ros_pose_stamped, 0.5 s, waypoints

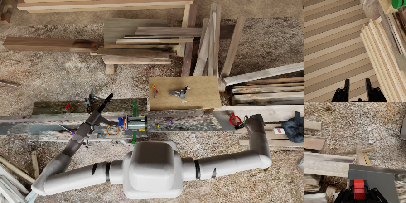R 251 -665 43, 0 1 -100, -11 99 1, 18. L 446 259 325, 85 -49 -17, 0 31 -95, 32. Camera 55 -8 1349, 32 0 -95, -3 -100 -1
right_pose: {position: {x: 0.2506, y: -0.6654, z: 0.0428}, orientation: {x: 0.053, y: -0.999, z: -0.003, w: 0.002}}
right_gripper: {position: 0.0178}
left_pose: {position: {x: 0.4462, y: 0.2590, z: 0.3249}, orientation: {x: -0.288, y: 0.708, z: -0.510, w: 0.395}}
left_gripper: {position: 0.0324}

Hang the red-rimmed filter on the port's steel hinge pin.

right_pose: {position: {x: 0.2851, y: -0.5157, z: 0.1282}, orientation: {x: 0.164, y: -0.980, z: -0.099, w: -0.049}}
right_gripper: {position: 0.0000}
left_pose: {position: {x: 0.4575, y: 0.2498, z: 0.3206}, orientation: {x: -0.285, y: 0.712, z: -0.508, w: 0.392}}
left_gripper: {position: 0.0333}
